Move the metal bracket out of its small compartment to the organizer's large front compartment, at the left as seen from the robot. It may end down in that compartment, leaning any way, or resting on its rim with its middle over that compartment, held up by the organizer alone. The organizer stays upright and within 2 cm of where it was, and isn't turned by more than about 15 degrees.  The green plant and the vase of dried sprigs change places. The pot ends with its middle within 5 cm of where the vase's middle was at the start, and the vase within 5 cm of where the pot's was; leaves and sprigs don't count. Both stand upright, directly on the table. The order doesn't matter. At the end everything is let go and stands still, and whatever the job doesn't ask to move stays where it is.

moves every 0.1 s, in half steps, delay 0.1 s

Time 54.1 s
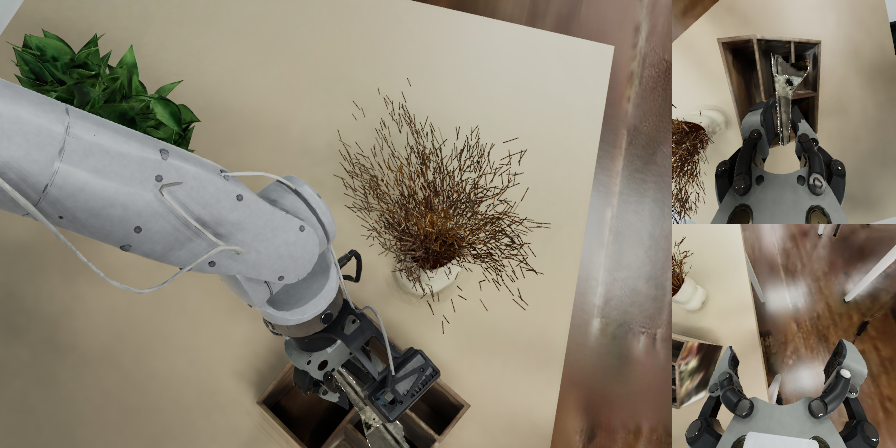C564 R585679255542556571586501448121e519675153 L505684289526591467428495431018e426575305

L477410522
L475410523
L487446515
L499480507
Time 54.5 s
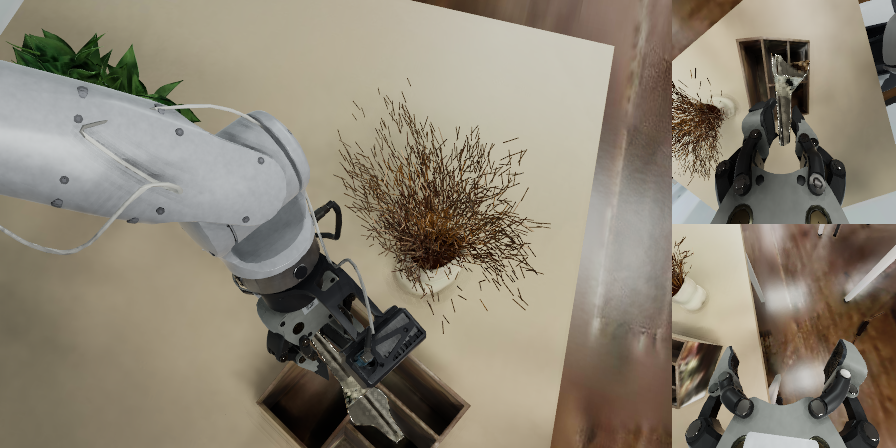C564 R585679255542556571586501448121e519675153 L501669293526591467428496431018e418568302

hold
hold
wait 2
L472498502511496495490
L443498507519492489490
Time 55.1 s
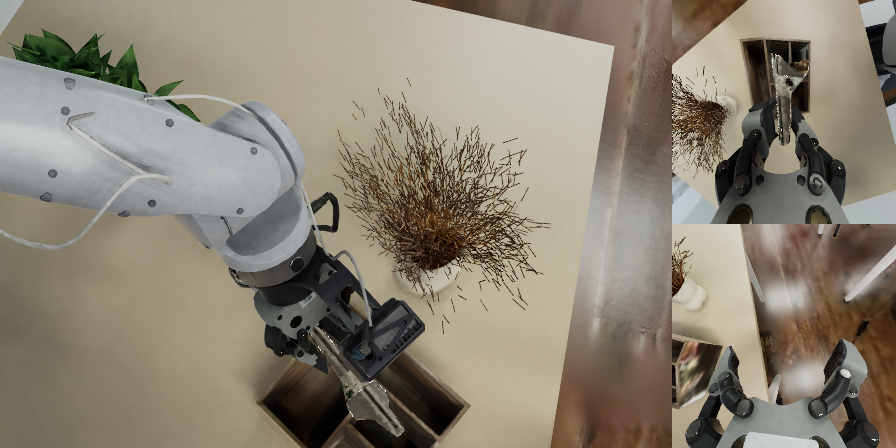C564 R585679255542556571586501448121e519675153 L499669293528591471429499429018e412567301

L445496501515494491490
L445494501515496489490
L436494506518494487490
L448496502514494491490
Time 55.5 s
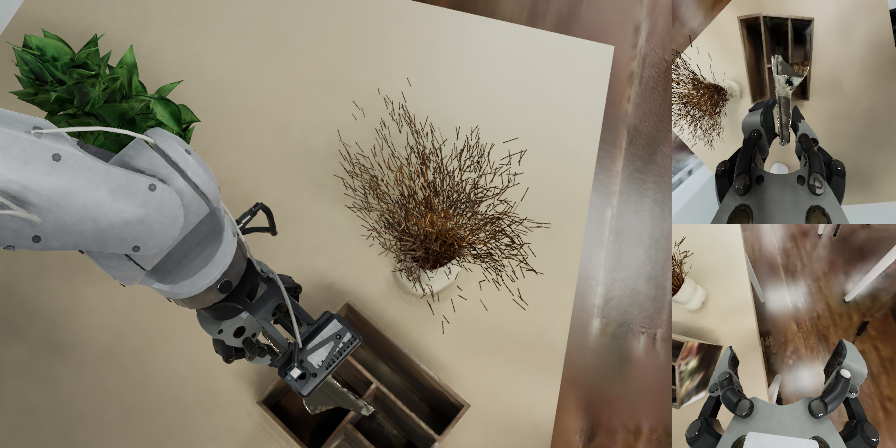C564 R585679255542556571586501448121e519675153 L486668295536592484433514427018e395569298

L462518498516500488490
L462540500524506484490
L471560489520510486490
L490568489518514487490
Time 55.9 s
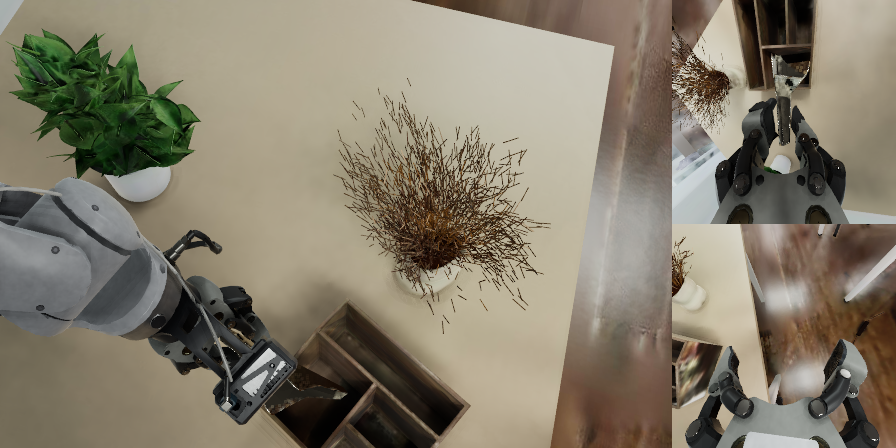C564 R585679255542556571586501448121e519675153 L480675296545589497433532434018e382576296

L494558487511512495490
L497558488509510496490
L505558497512512492490
L501558497509510496490
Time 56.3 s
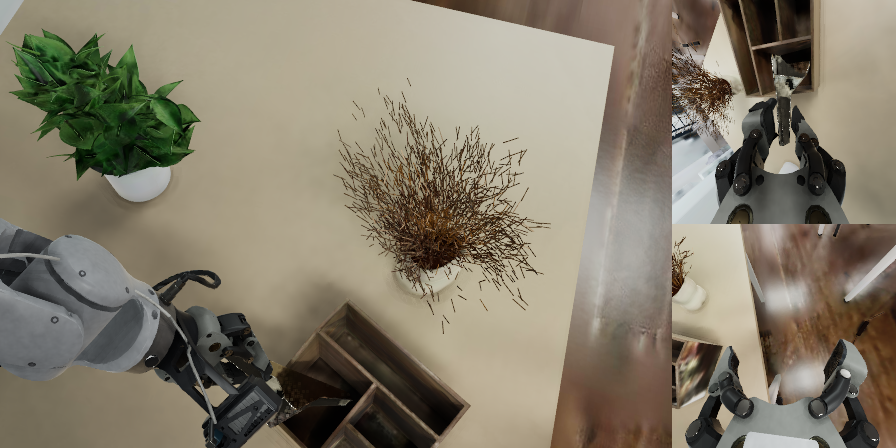C564 R585679255542556571586501448121e519675153 L480687295551586502430543443018e384581298

L499534498506506499490
L504526498505506497490
L509524505507504497490
L506528504505504497490
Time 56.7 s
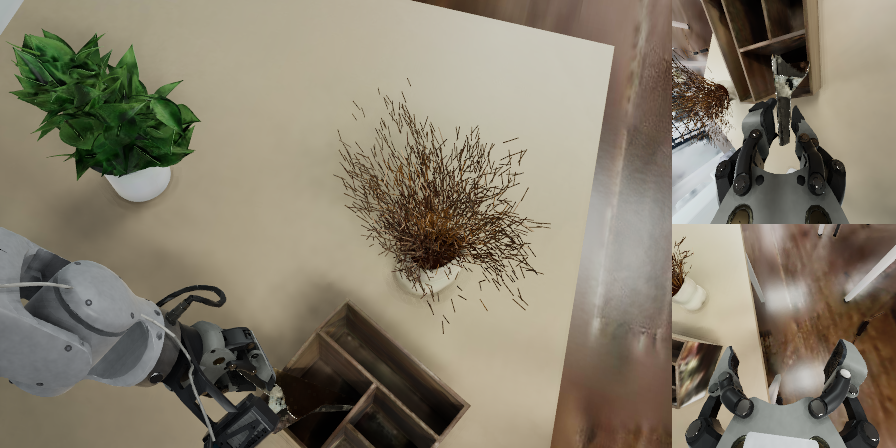C564 R585679255542556571586501448121e519675153 L481693295552585504429546448018e389583302

L508522503504504498490
L505518502504504498490
L505514502
L505514502504502498490
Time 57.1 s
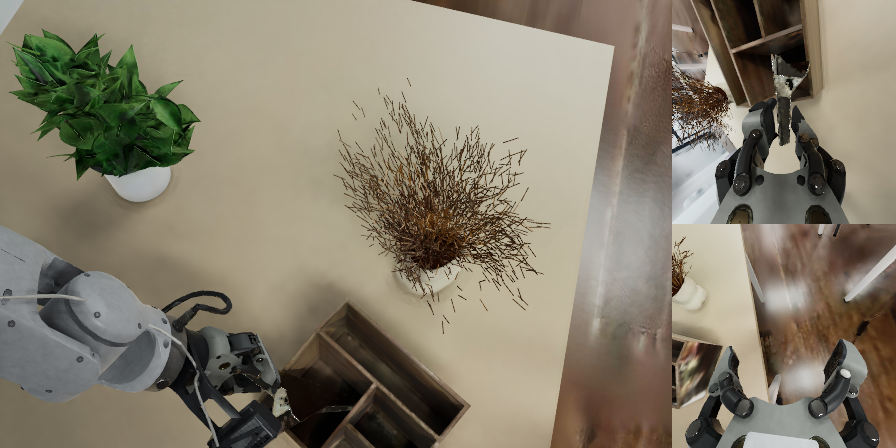C564 R585679255542556571586501448121e519675153 L481697295554584505428548450018e393584304

L506512504504504498490
L505512502
L505508502
L504502500
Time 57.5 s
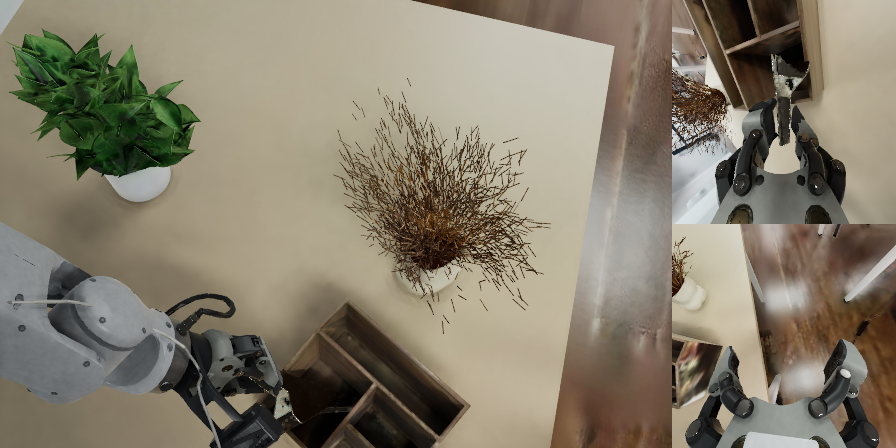C564 R585679255542556571586501448121e519675153 L482699296554584505427549452018e395585304

hold
hold
hold
hold
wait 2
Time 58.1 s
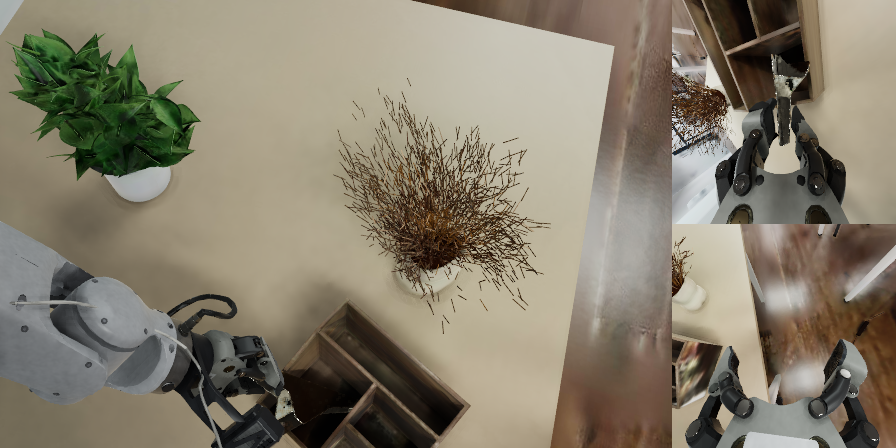C564 R585679255542556571586501448121e519675153 L483699296554584505427550452018e395586305

L501500502502500499540
L501500502502500499540
L497502499500500500540
L497502499500500500540
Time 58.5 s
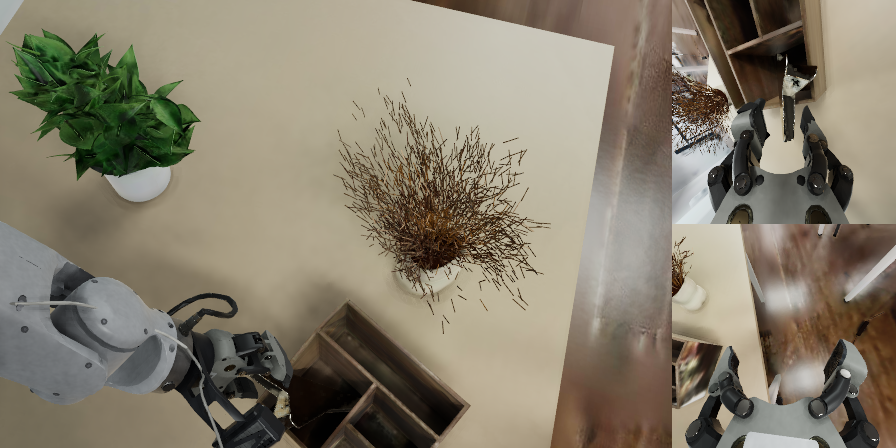C564 R585679255542556571586501448121e519675153 L483699296555584506428550453057e395586305

L497502499500500500540
L497502499500500500540
L497502499500500500533
L499500498500500500519
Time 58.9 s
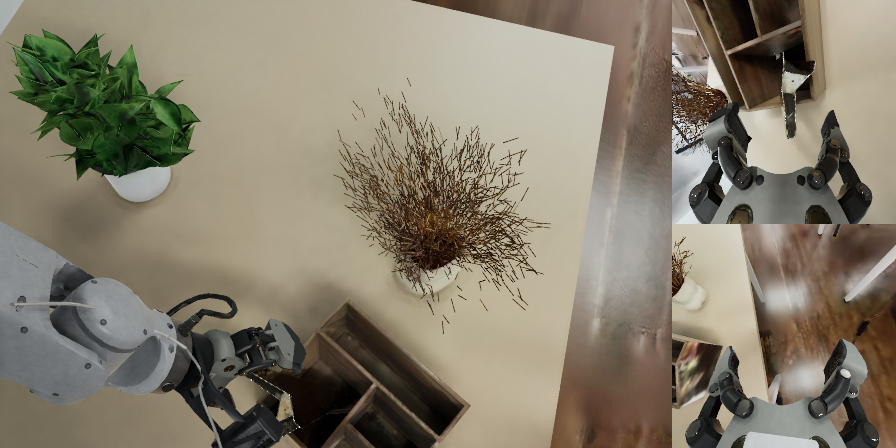C564 R585679255542556571586501448121e519675153 L483699296555583506428551453112e395586305

L500500500500500500508
hold
hold
hold
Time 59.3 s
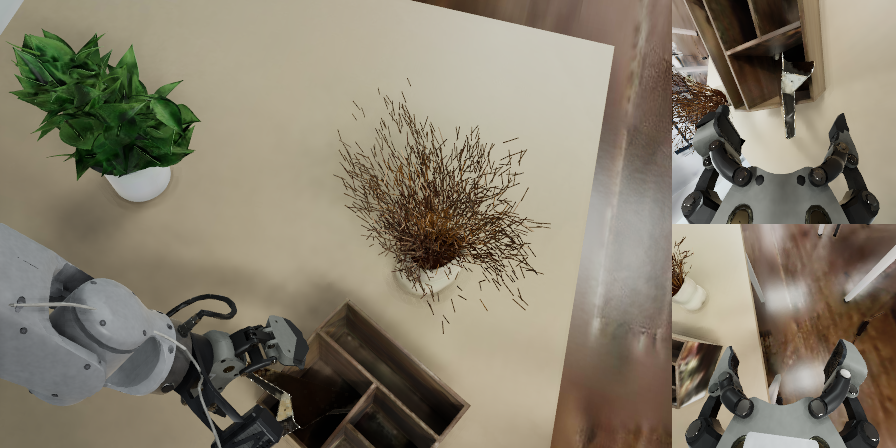C564 R585679255542556571586501448121e519675153 L483699296555584506428551453120e392585303

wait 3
L482458500
L463418502502504499500
L482390513
L502384523
L512424516
